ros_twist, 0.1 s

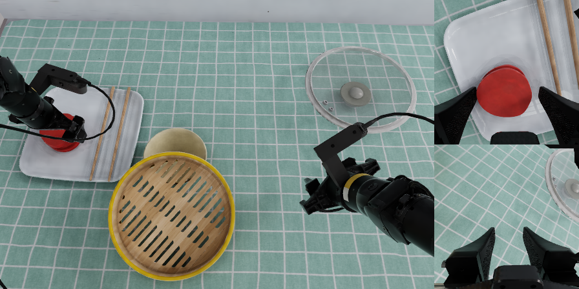R 355 -161 78, 58 15 -80, 50 -84 21, 46. L 469 377 43, 18 -7 -98, -33 -94 1, 100. Camera 86 29 683, 48 1 -88, 2 -100 0

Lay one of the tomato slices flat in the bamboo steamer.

right_twist: {linear: {x: 0.000, y: 0.000, z: 0.000}, angular: {x: 0.00, y: 0.00, z: 0.00}}
right_gripper: {position: 0.046}
left_twist: {linear: {x: -0.001, y: 0.005, z: -0.013}, angular: {x: 0.01, y: 0.09, z: -0.07}}
left_gripper: {position: 0.097}
